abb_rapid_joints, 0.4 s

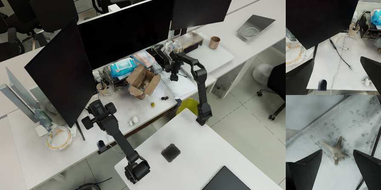R joints -17 127 99 -59 -9 -61, 424 -409 31, 10 13 -99, 70 -71 -2, 57. L joints 0 72 80 -49 1 0, 352 298 300, 75 -3 -66, -2 -100 2, 85. Camera -224 422 1230, 45 -36 -82, -62 -78 0
T_ROB_R: MoveAbsJ [-17.1,126.8,98.8,-58.6,-8.5,-61.2], vmax, fine, tool0;
T_ROB_R: g_MoveTo 57.2;
T_ROB_L: MoveAbsJ [-0.4,71.8,79.9,-49.3,1.1,-0.1], vmax, fine, tool0;
T_ROB_L: g_MoveTo 85.4;

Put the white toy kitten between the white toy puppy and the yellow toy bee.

T_ROB_R: MoveAbsJ [-16.7,127.5,98.0,-57.2,-8.1,-60.8], vmax, fine, tool0;
T_ROB_R: g_MoveTo 52.1;
